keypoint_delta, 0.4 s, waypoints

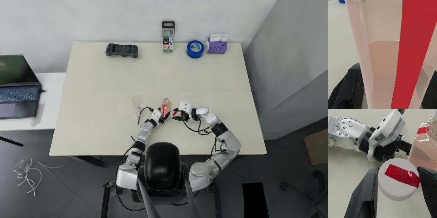R 72 921 371, -82 54 18, 23 3 97, 38. L 32 1025 440, 65 15 75, 75 0 -66, 43. Camera 1067, 2 92 40, 100 -2 0

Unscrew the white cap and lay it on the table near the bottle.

R479590448512497571500494496 L500500500467500528532500472
